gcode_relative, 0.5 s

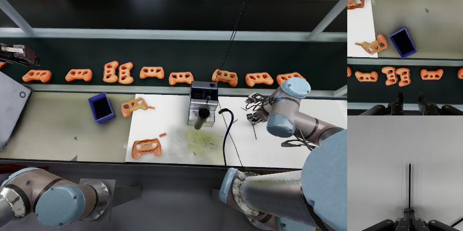R 372 -381 21, -1 0 -100, -5 100 0, 2. L 376 418 427, 48 2 -88, -2 100 0, 26. Camera 78 -3 757, 40 3 -92, 4 -100 -2

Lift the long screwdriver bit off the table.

T1 G91 G1 X0.0 Y-0.1 Z4.6 A0.0 B0.0 C0.0 S0.0
T2 G91 G1 X0.0 Y0.0 Z0.0 A0.0 B0.0 C0.0 S26.5
